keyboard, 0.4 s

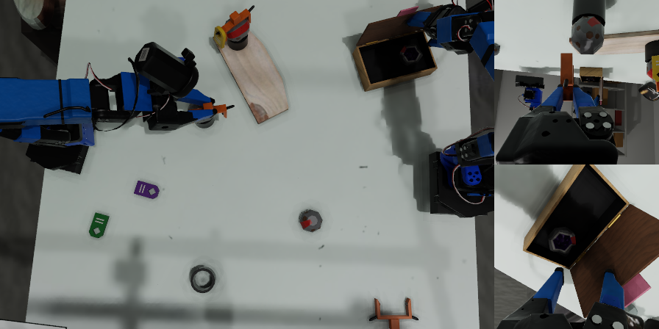R 295 629 319, -4 94 35, -79 -25 56, 43. L -64 607 196, 83 55 12, -18 6 98, 11. Camera 722, 0 99 16, 100 0 0

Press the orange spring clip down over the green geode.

R> d2 f2 w1 k1 L> a17 f6 w16 q5 l2 x11
